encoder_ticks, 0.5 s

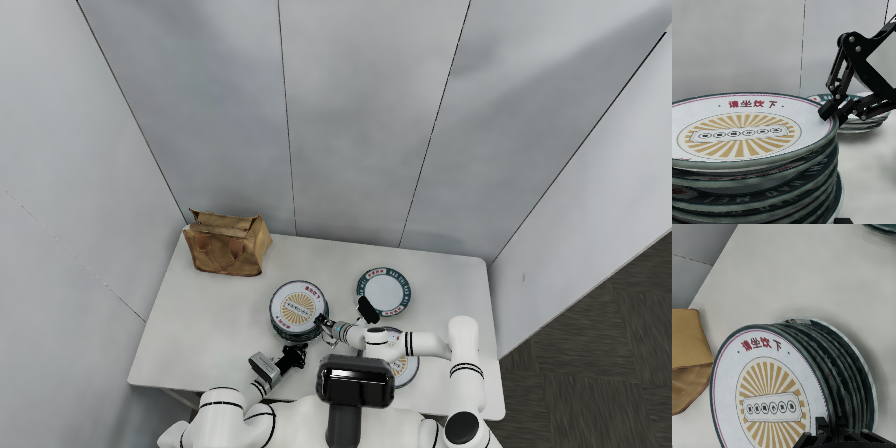R joints 63 102 -155 -91 -153 -46 324, 348 97 113, 39 51 -76, -46 -61 -64, 8. L joints 13 -108 134 55 -1 42 -14, 291 137 36, 76 -55 -35, -59 -81 0, 0. Camera -94 24 1387, 54 3 -84, 8 -100 2
2764,3213,283,1007,304,1521,5732,8,2192,817,3574,2670,2038,2523,1888,0

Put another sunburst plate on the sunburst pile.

2740,3174,283,918,288,1479,5750,0,2192,817,3573,2670,2038,2523,1888,0
